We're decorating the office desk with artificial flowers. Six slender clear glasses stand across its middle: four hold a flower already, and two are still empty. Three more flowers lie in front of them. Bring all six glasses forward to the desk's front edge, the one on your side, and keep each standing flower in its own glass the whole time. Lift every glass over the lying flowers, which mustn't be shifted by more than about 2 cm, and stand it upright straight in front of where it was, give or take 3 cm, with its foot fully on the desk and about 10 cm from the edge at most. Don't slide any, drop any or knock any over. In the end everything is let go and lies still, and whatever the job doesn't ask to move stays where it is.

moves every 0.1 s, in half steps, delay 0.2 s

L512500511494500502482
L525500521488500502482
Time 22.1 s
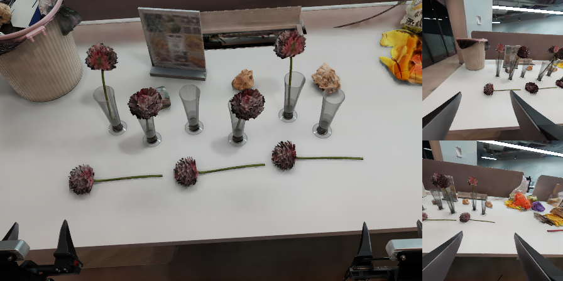C557 R568672317502508600600493499088 L416669318500503600600495500088

L538494534490500503491
L544488544493498503500
L538488541495496504500
L537486542
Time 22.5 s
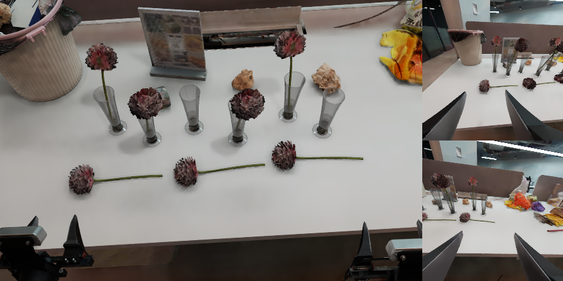C557 R568672317502508600600493499088 L422672323502514599600496498071

L543492547503496500500
L549494548
L550494549506498498500
L550494552507498497500
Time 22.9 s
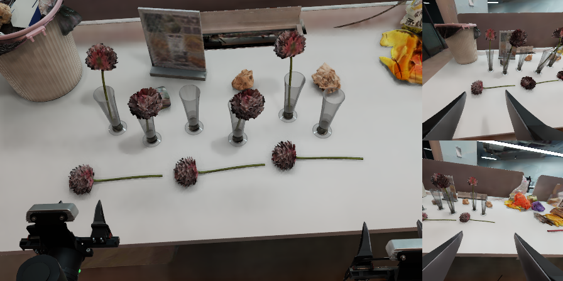C557 R568672317502508600600493499088 L431674331501520598600500499071

L550496552507498497500
L550498552507498497500
L551500551506500498500
L550500549
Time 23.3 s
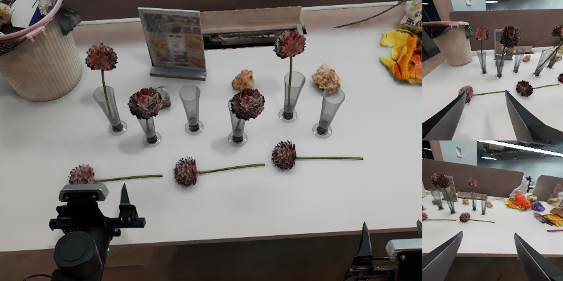C557 R568672317502508600600493499088 L441677341501519598600502499071

L550502549
L551506551503498500500
L552506548
L552506548
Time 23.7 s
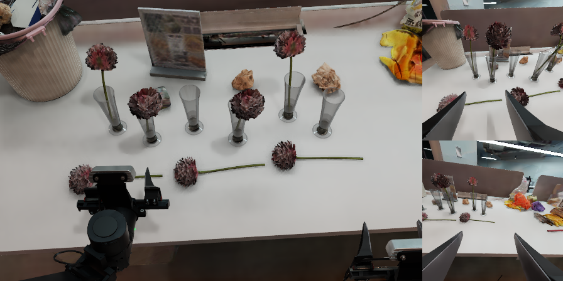C557 R568672317502508600600493499088 L453680352501519598600502498071

L552508548502500499500
L552510545
L553510547
L555512548
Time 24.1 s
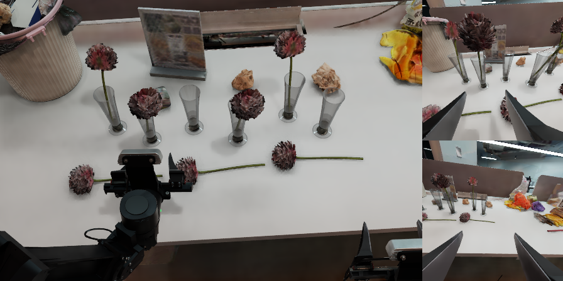C557 R568672317502508600600493499088 L463682362502519598600503498071

L545512543
L539512538
L530510537
L526508533
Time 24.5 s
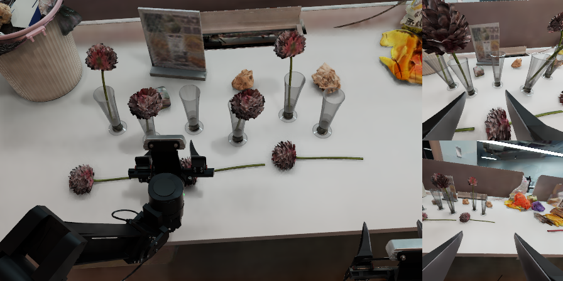C557 R568672317502508600600493499088 L472685370502518598600503498071

L516506520
L511504517500500500500
L509502518
L508502519
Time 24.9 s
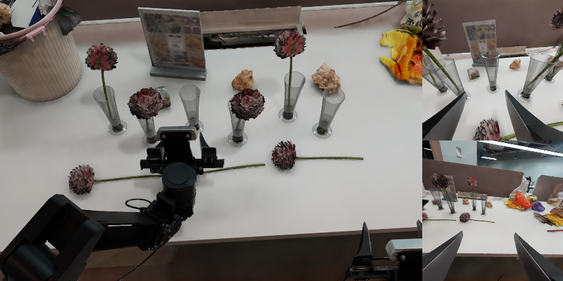C557 R568672317502508600600493499088 L476687375502518598600503498071

L507502518
L507502515
L504500515
L503500516
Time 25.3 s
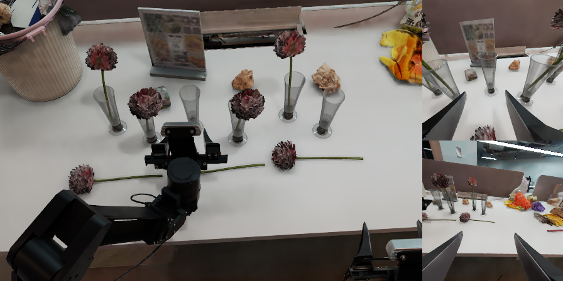C557 R568672317502508600600493499088 L478687378502518598600503498071

L501500514
L502500509
hold
hold
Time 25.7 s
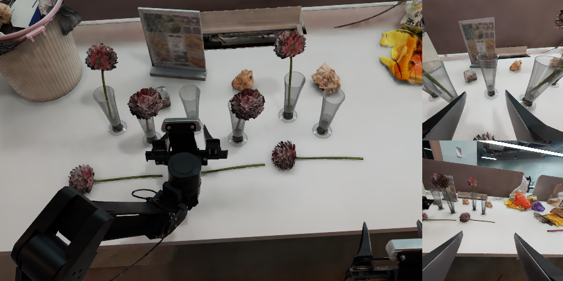C557 R568672317502508600600493499088 L478688381501518598600503498071

hold
L504502517
L505508535
L506512546
L502512550
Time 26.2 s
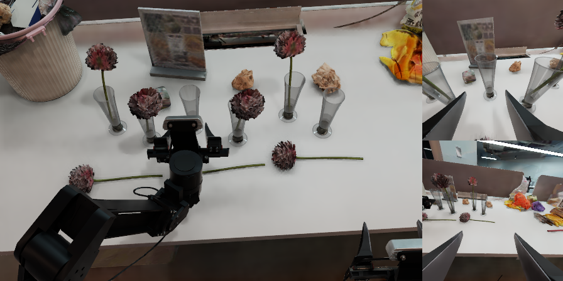C557 R568672317502508600600493499088 L480688384502518598600502497071

L502510544
L501506527
L502502522
L505500522
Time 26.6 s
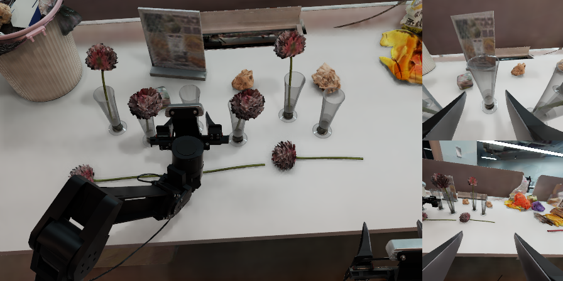C557 R568672317502508600600493499088 L479691392501518598600502499071

L502500522
L499502518
L500500516
L500500510
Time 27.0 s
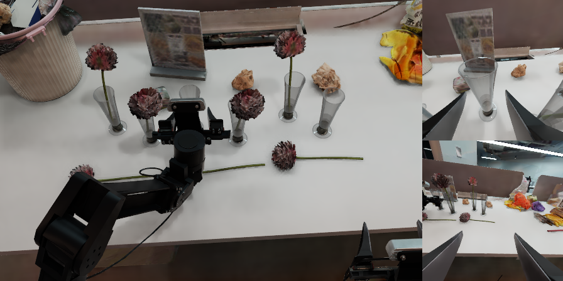C557 R568672317502508600600493499088 L480691396502519598600502498071

L499498511
L501498514
L501500514
L501500507
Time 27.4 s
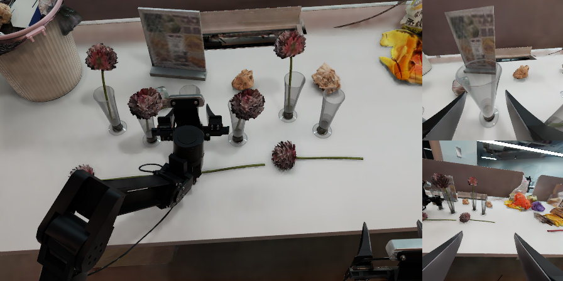C557 R568672317502508600600493499088 L479691399501519598600502498071

hold
hold
hold
hold
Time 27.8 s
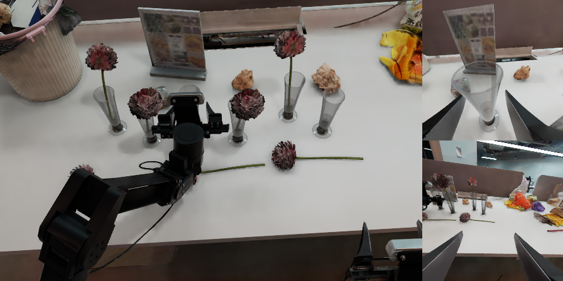C557 R568672317502508600600493499088 L479692400501519598600502498071

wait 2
L500498500500500500460
L500498500500502500460
L500498500500500500471
L500498500500500500490
L499498498500500500491
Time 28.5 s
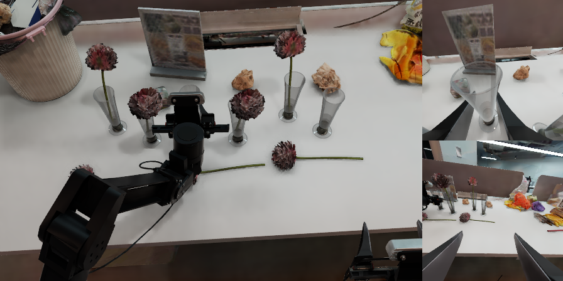C557 R568672317502508600600493499088 L479692400502519598600503498036

L500498500500500500491
L500498500500500500491
L499486498
L499474496
L499452483500494500490
L500432474503490497490
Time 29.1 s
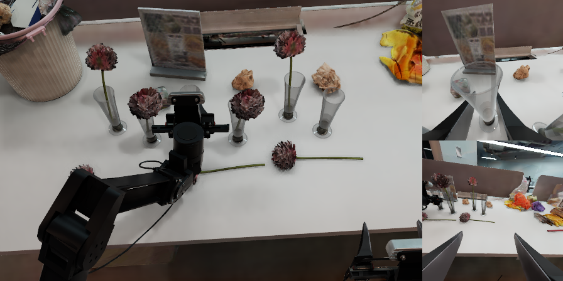C557 R568672317502508600600493499088 L479691400502520598600503498036

L500424462506484498490
L496430454505482496490
L495450458503482497490
L494462467503484497490
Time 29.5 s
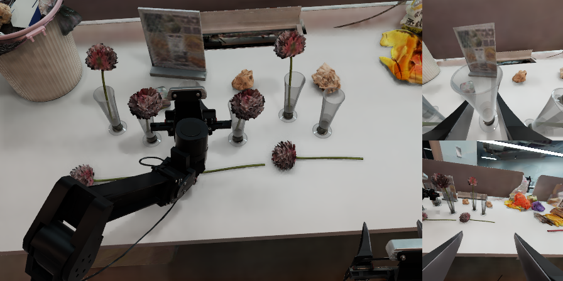C557 R568672317502508600600493499088 L479680393495520598600505504036

L493478482503490497490
L493488495502494496490
L494490499502496496490
L496488501503496497490
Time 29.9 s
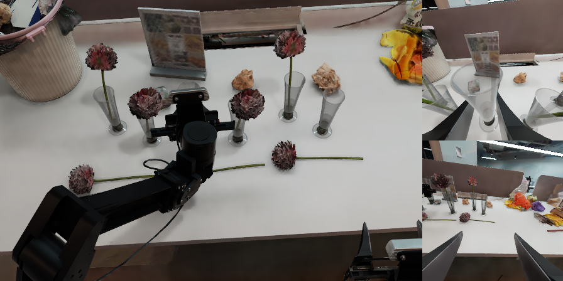C557 R568672317502508600600493499088 L479676389490520597599505510036

L496486501505496496490
L496486501505496496490
L498486501505498496490
L500488500
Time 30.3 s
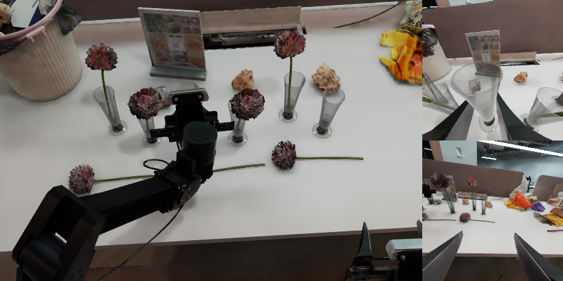C557 R568672317502508600600493499088 L479676388488520597599506511036

L501492502
hold
hold
hold
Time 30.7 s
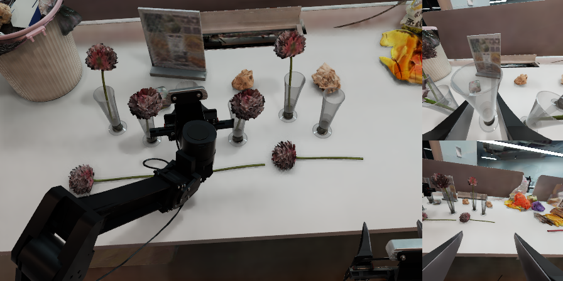C557 R568672317502508600600493499088 L479675389488519598599504511036

hold
R492498506494500502482 L502498486
R484498513490498503482 L501496473
R467492529485498504491 L502494452500504500490
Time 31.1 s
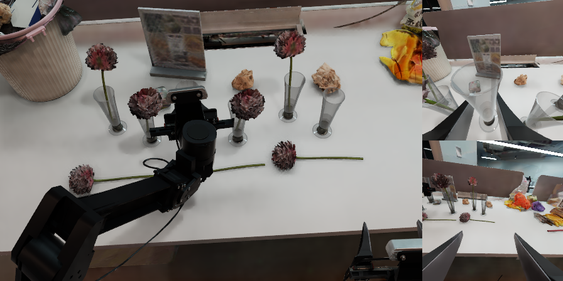C557 R567674318501511599600493500080 L479674388488519598599504511036

R454490545483500504500 L501494440
R463486537490502503500 L499498452500504500490
R467490539499504506500 L501500450
R458498547502502506500 L499504442500504500490
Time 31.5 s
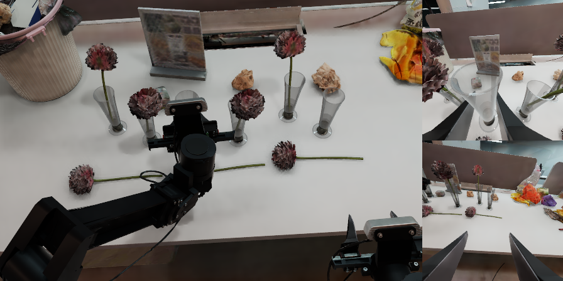C557 R559675324498525597600493504071 L479673378490518598600504509036

R449500551503500507500 L501504435
R449494551509500508500 L503504436500504500490
R450496553511500507500 L500506436500504500490
R450498553511500507500 L500508436498504501490
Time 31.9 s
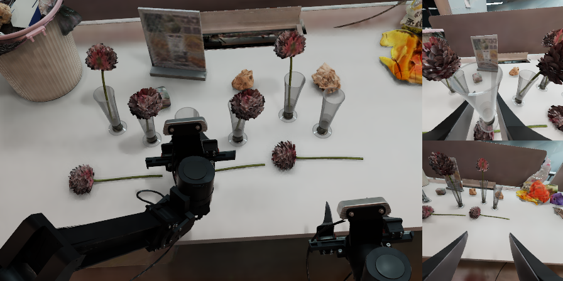C557 R551678331497528596600494505071 L480673368493518598600504507036

R449498554509498508500 L499508439498504501490
R447498553509498508500 L499510442
R449500551508498507500 L499512444500504500490
R448504550506500508500 L499518452
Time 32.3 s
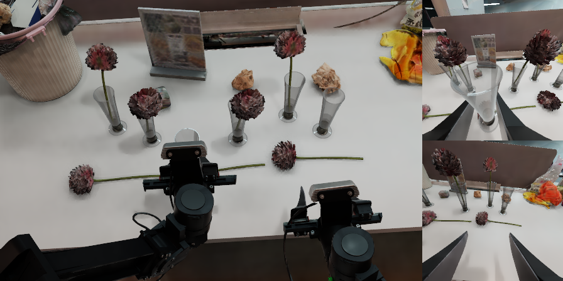C557 R540682342494525597600496507071 L480673355496518598600503503036

R448506550505500506500 L500522459498504501490
R448508550505498506500 L498526463
R448508550505498506500 L499536470498504501490
R446508548505498503500 L499546480
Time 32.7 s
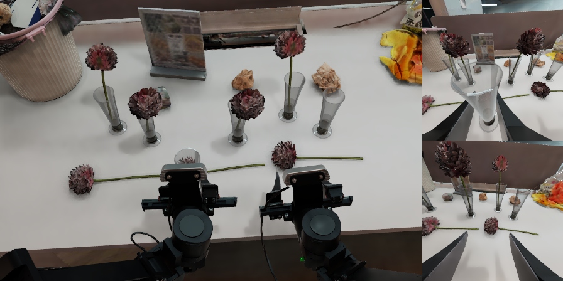C557 R529685352492524597600498509071 L480675346499518598600503500036

R453508543505498503500 L500548487
R461508541 L500550490500502503490
R466508538 L499548493
R471504531 L499544496498502504490
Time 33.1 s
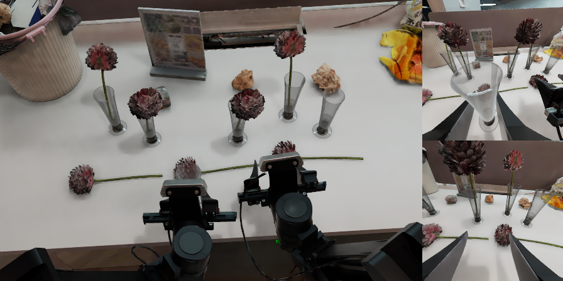C557 R521688360490522597599499511071 L481681343501517598600502499036

R482502519504500502500 L500530497
R488502520 L500528497
R488502520 L500530497
R489498519 L499530496495502504490
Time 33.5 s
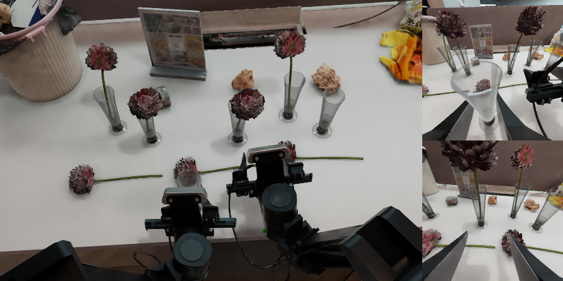C557 R516690365490521597599499511071 L481686343501517599600502499036

R491498515 L499528496495502504490
R493500513 L500526497495504504490
R496502514 L500528497495504504490
R496504514 L499526498495502504490
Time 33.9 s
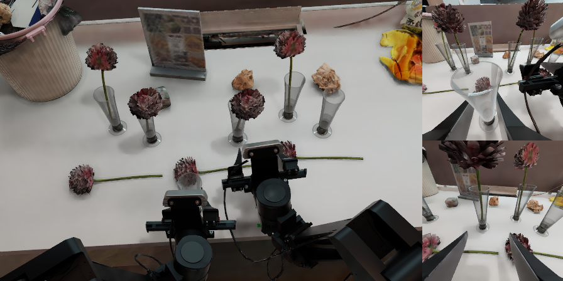C557 R513690369489520597599499511071 L481690343501518598600502498036

R494502512 L496526498495500504490
R497502505 L496520498
L496516498
L496516498
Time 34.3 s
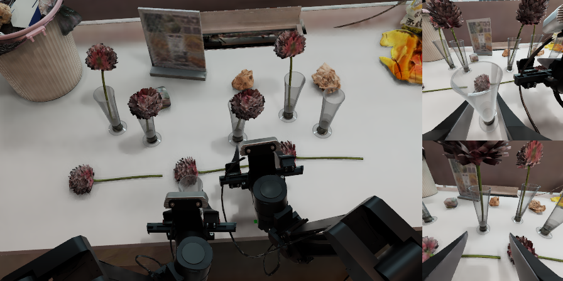C557 R513691371490520597599499511071 L481691343502518598600502498036

L496516498
L496516498
L496514498497502505490
L499514498497502505490
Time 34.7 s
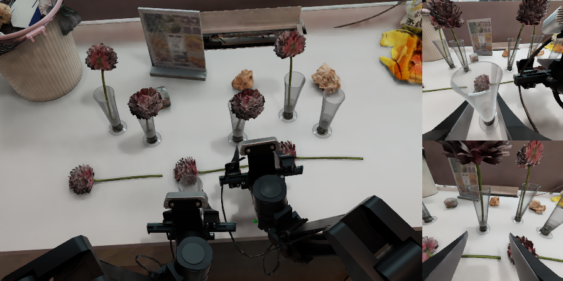C557 R512691371490520597599499511071 L481691343502518598600501498036

L500514497497502505490
L500514497497502505490
R497500505 L499512498497502505535
R495502509 L499512498495502507535
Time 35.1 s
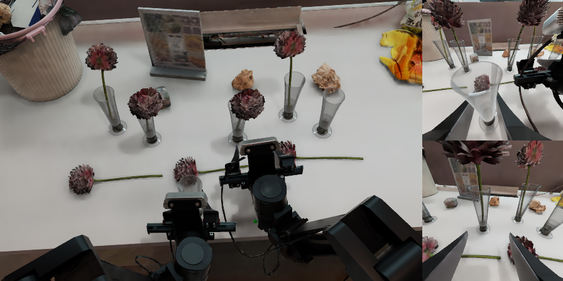C557 R512691371490520597599499511071 L481691343501518598600501498036

R491508518 L499506498497500503524
R489510522 L501494502502500499505
R484512528 L498492488502502496500
R482514532 L497494474502506496500
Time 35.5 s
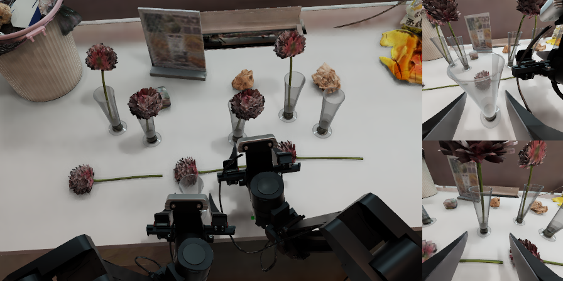C557 R511692374490520597599500511071 L480694342502521598600505497070

R481516534 L490496465502518499500
R482516535 L484496464503526497500
R484514534 L476492473503532497500
R487512531 L472492481502534496500
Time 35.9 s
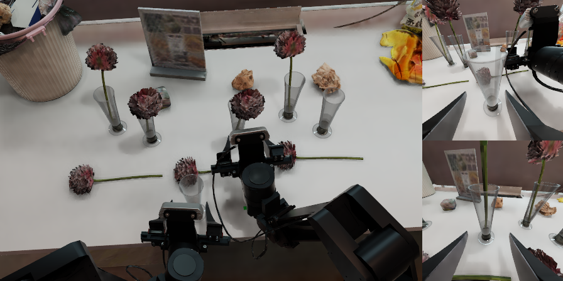C557 R508694380490520597599500511071 L478695337509521597599504490070

R490510529 L460488499503532497500
R493506526 L455488511503530497500
R497504515 L472488510503518497500
R499504511 L483488514503512497500
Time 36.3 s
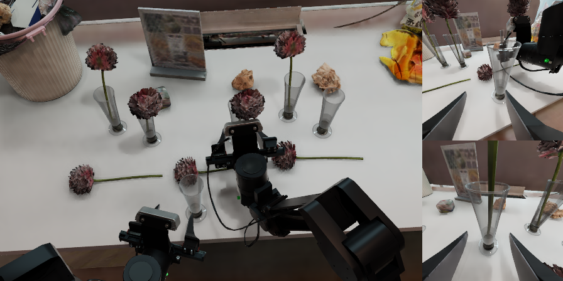C557 R505696386490520597599500510071 L469695335529522593595502470070

R497504513 L484490521504508499500
R496504511 L476490524
R498502507 L487492516
R498502507 L493494513
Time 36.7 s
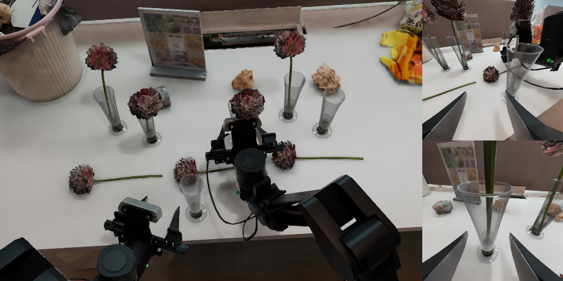C557 R505697389490520597599500510071 L464694339533521592594502466070

R498500507 L494494515
R498502507 L494494515
R499502506 L494496512
R498502504 L495500509
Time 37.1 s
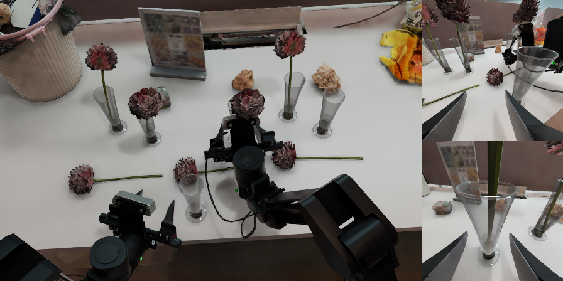C557 R505697390490520597599500511071 L462693342534520592594502465070

R498500504 L496498511
R499500506 L497496513
R498500504 L499498508500500500500
R500502503
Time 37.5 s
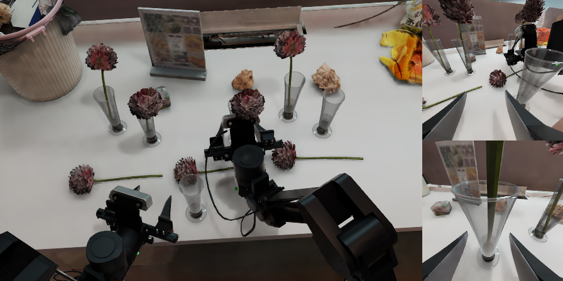C557 R504697391490520597599500511071 L461692344534519592594501465070

hold
hold
hold
hold
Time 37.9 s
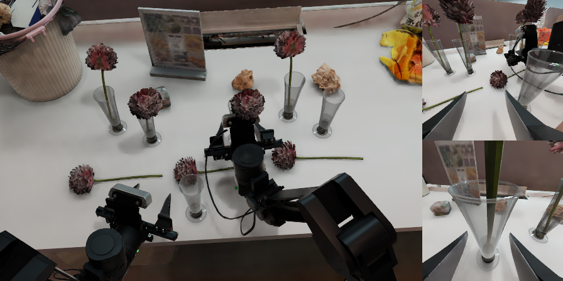C557 R504697391490520597599500510071 L461692345534520592594501465070

R500500500499498498460
R500500500499498498460
R500498500500500500465
R500496500501500502484
R500496500501500502490
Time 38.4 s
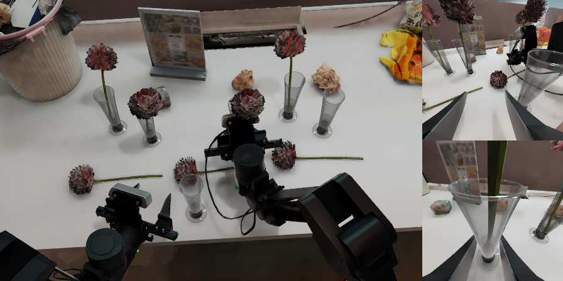C557 R504698391489521597599499511032 L461692345534520592594501465070

R500496500501500502490
R500496500501500502490
R502480499
R502464499
R501434492
R500410487
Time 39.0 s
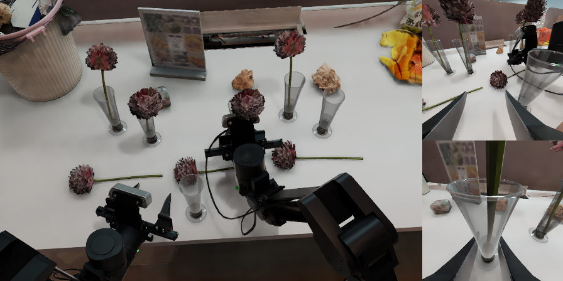C557 R505697391489522597599499511032 L461692345534520592594501465070

R500416484
R499436483
R500470487
R501486494
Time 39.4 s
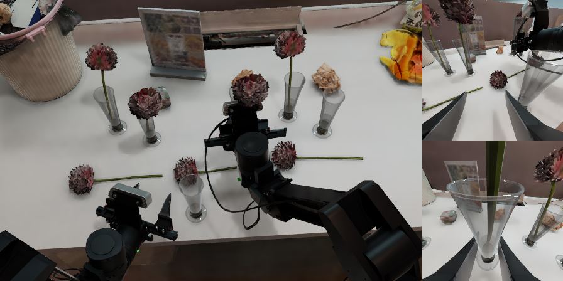C557 R505682388488521597599499512032 L461692345534520592594501465070

R502492499
R502490499
R500488500
R500488500
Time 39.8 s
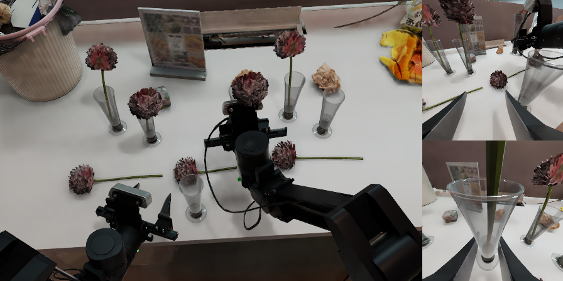C557 R505682388488522597599499512032 L461692345534520592594501465070

R500490500
R500492500
R500496500
hold
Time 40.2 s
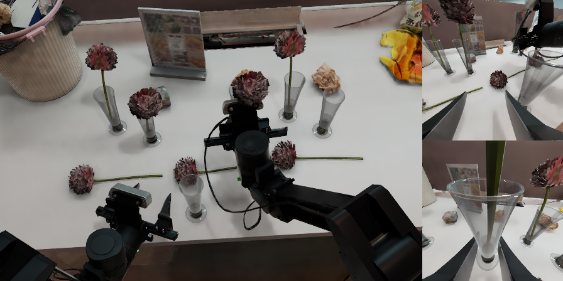C557 R505681388489521597599499512032 L461692345534520592594501465070

hold
hold
hold
R502496486500498500490
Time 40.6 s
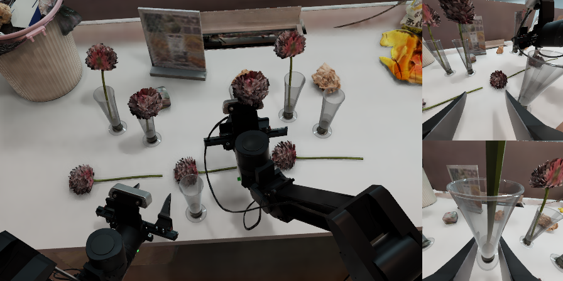C557 R505681388489521597599499511032 L461692345534520592594501465070

R505494471500494500490
R505492449500490500490
R506492434500486500490
R502494445500488500490
R500498446500490500490
